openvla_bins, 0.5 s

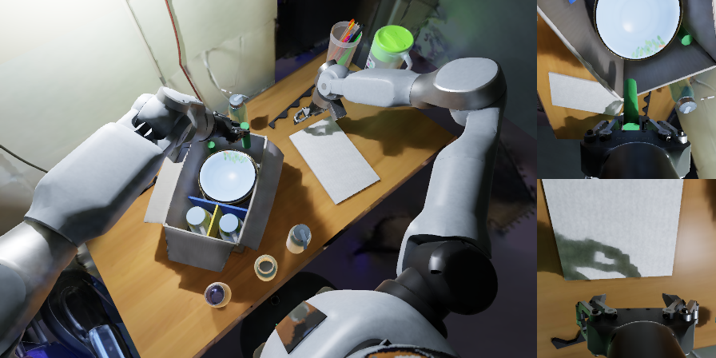R 144 -231 1090, -19 17 97, -87 42 -25, 92. L -68 -136 773, 42 -10 90, -72 -64 27, 25. Camera 963, 0 -39 -92

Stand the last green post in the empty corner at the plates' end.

129 127 136 131 137 122 231 128 128 128 128 128 128 0
